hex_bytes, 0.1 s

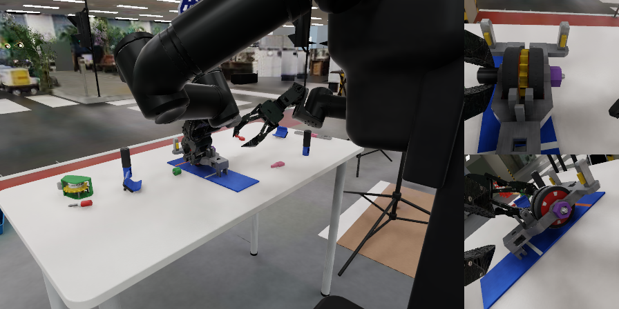R 22 293 952, -75 53 -41, 65 70 -28, 40. L -144 352 963, -30 69 66, 47 71 -53, 24. Camera 403, 0 34 94, 100 0 0

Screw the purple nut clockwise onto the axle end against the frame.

8008008008008008009427F57E7818800800800FFF
